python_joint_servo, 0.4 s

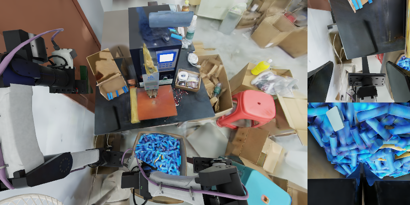R joints 98 113 70 -40 5 31, -51 35 -2, 6 12 -99, 92 -40 1, 0. L joints 11 85 110 -87 4 9, 273 346 315, 47 2 -88, 2 -100 -1, 87. Camera 56 10 728, 39 5 -92, 6 -100 -3
right.servo_j([1.708, 1.968, 1.217, -0.706, 0.082, 0.542])
right.gripper.move(0.000)
left.servo_j([0.189, 1.484, 1.925, -1.524, 0.075, 0.153])
left.gripper.move(0.087)

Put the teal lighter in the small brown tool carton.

right.servo_j([1.734, 1.940, 1.139, -0.436, 0.069, 0.316])
right.gripper.move(0.036)
